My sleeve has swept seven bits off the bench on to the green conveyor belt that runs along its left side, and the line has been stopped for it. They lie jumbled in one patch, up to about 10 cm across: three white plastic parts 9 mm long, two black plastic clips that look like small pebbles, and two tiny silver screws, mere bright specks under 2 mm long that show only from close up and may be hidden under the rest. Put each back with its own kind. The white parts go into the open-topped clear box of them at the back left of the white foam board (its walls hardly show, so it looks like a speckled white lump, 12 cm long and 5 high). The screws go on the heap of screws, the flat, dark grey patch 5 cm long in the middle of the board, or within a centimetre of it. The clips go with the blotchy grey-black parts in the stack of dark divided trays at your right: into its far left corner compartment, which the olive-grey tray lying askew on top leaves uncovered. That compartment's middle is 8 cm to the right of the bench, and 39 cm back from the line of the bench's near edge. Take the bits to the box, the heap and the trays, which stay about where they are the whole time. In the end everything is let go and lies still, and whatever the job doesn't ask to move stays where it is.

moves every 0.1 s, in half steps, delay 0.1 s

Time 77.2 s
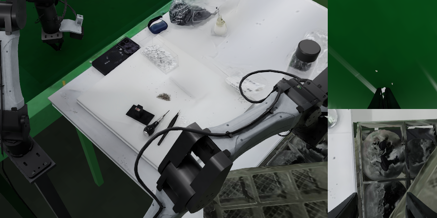C555 R588701375540587527567492426050 L410747484499600500515500401005

L501502493
L501492493497500500507
L501482493
L501474493
L501468493
L500468494
L497468500
L497468506
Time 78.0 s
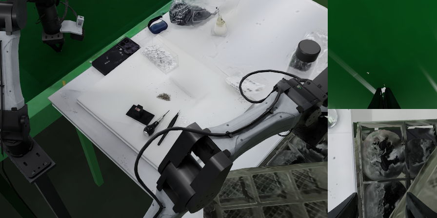C555 R588701375540587527567492426050 L411747482499600497515497401005

L497468508
L497468508
L499468510
L497470511
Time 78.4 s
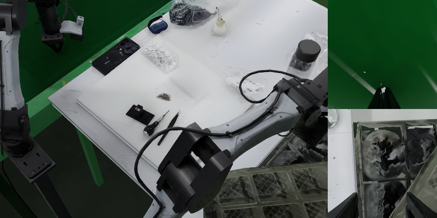C555 R588701375540587527567492426050 L411747482499600496515496401005

L497474511507500499500
L499480507
L499488504
hold
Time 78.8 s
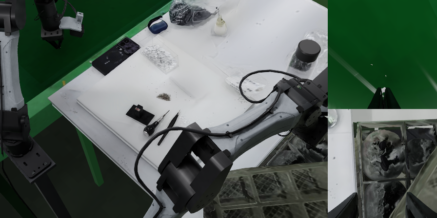C555 R588701375540587527567492426050 L411743484500600500515500401005

L499504499
L499504499
L499504499
L499504499
L499504499
L499504499
L499504499
L499504499
L499504499
L499504499
L499504499
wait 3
L517476500501496499500
L534448503507492496500
L558418496506480494500
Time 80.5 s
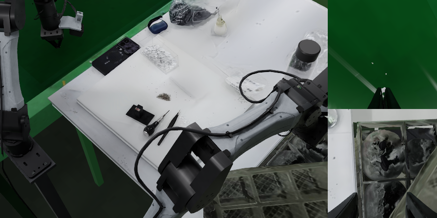C555 R588701375540587527567492426050 L412741483500600499516499401005

L579390491507470493500
L602376485504458490500
L610378474499450490500
L620398461493442490500
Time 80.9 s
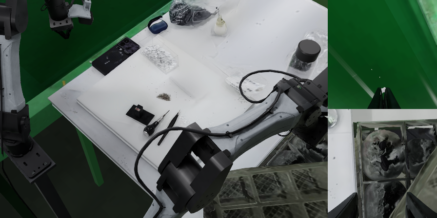C555 R588701375540587527567492426050 L428725483504600504531502405005

L628416453490438490500
L638446449490434493500
L645466450490432493500
L645492456493430496500
